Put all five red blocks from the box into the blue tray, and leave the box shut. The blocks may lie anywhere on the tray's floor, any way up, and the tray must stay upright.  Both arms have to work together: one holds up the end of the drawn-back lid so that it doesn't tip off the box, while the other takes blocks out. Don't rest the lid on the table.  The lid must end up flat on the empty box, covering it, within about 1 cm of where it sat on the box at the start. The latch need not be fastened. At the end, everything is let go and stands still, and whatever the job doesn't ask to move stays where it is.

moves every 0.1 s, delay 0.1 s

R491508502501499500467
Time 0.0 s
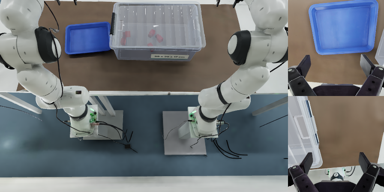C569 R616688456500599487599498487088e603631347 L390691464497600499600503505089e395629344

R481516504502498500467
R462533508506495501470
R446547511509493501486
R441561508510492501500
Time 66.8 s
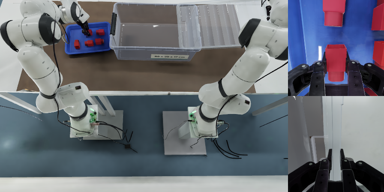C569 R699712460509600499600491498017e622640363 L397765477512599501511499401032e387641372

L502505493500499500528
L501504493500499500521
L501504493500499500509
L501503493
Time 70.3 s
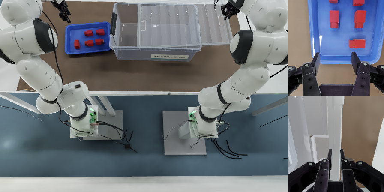C569 R629715462506600498600494500017e605631346 L377724473512599502513500401060e389632355

R437506499502502500490 L497501504
R442506500 L499502505
R449506500502502501490 L501503504
R454506500 L501502503
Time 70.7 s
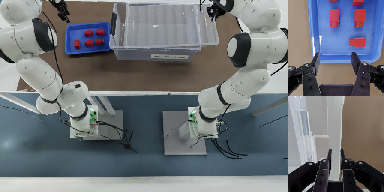C569 R610717463506600498600494500018e602630345 L376724473512599501512500401060e388633355

R461506500501502502490
R465506500501502503490
R471507501501502503490
R475509502501502503490 L500499498
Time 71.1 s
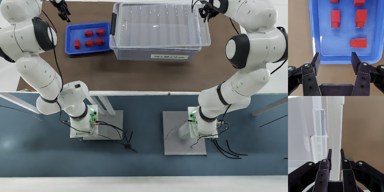C569 R600719462505600498600495500018e601630345 L376725474513599501512499401060e388633357

R482507502501502503490 L500499498
R486505503501502503490 L500499498
R490503503 L500499498
R491501504 L500499498
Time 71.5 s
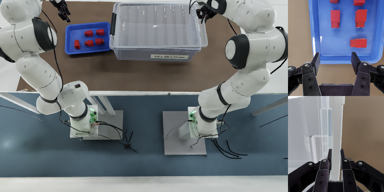C569 R596721462504600498600496500018e600630345 L376725474513599501512499401060e388633357

R491501504 L500499498
R491500504 L500499498
R492500504 L500499498
R495500503 L500499498
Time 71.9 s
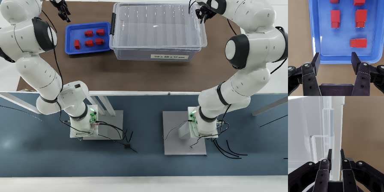C569 R595721462503600499600497500018e600630345 L376725474513599501512499401060e388633357

R498501503 L500499498
R501501503 L500499498
R502501503 L500499498
R502500503
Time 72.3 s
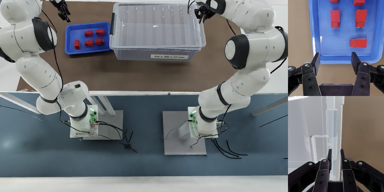C569 R594721462502600499600498499018e600630345 L376725474513599501512499401060e388633357

R502499502
R502499502
R502498501
R502499501 L500502499
R502499501 L500502499
R502499501
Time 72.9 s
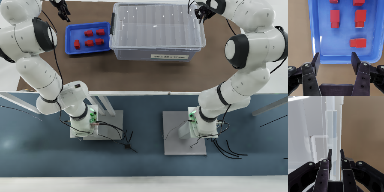C569 R594721463502600499600498498017e600630345 L376724474513599501512499401060e388633356

R502499501
R502499501
R501499501
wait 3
R501504500
R501509500
R500509500500500499532
R500509500500500499532
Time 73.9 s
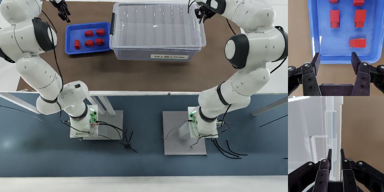C569 R594722463502600499600498498018e600630345 L376725473513599501512499401060e388633356

R500508499500500499532
R500507498500499499521
R501495497499499499509
R501483496
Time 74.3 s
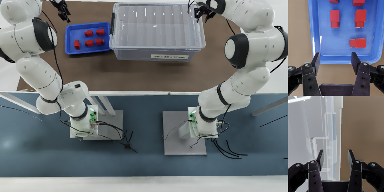C569 R594722464502600500600498497049e600631346 L376725474513599501512499401060e388633356

R507462496
R513444495
R521444493
R528452492
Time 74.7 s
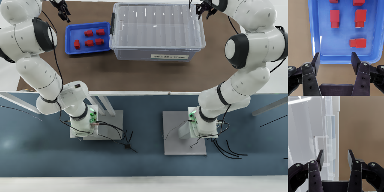C569 R595713465502600500600498496049e600630345 L376725474513599501512499401060e388633356

R523471491499497499500
R516487491498497499500
R507497491498497499500
R503500490497497499500
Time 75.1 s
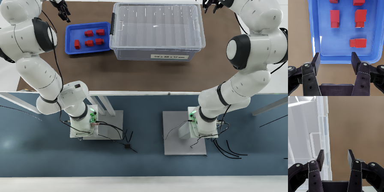C569 R601704465502600502600498496049e601630344 L376725474513599501512499401060e388633356

R502500490497497499500
R502500491497497499500
R502499493498497499500
R502498495
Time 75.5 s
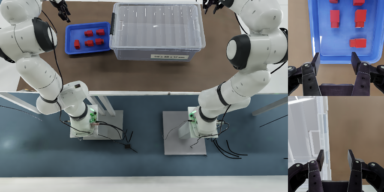C569 R601704464502600500600498497049e601630344 L376725474513599501512499401060e388633356

R502498496
R502498497
R502498498
R501499499
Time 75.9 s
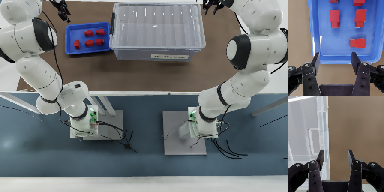C569 R601704463502600499600498499049e601630343 L376725474513599501512499401060e388633356

hold
hold
hold
hold
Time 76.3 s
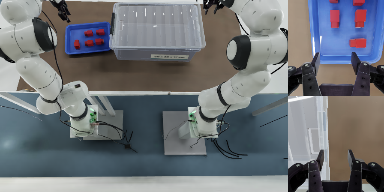C569 R602704463503600499600497499049e601630343 L376725474513599501512499401060e388633356

hold
hold
hold
hold
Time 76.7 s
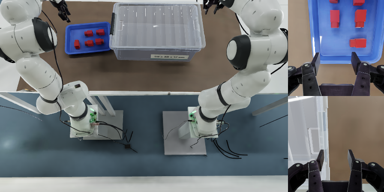C569 R602704463503600499600497499049e601630343 L376725474513599501512499401060e388633356

hold
hold
hold
hold
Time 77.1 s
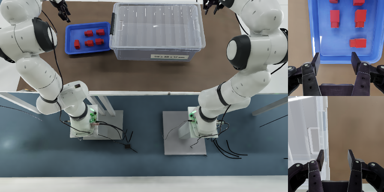C569 R602704463503600499600497499049e601630343 L376725474513599501512499401060e388633356

hold
hold
hold
hold
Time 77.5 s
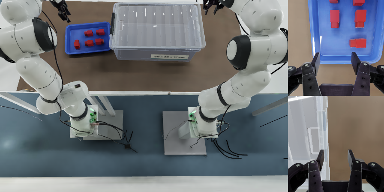C569 R602704463503600499600497499049e601630343 L376725474513599501512499401060e388633356

done
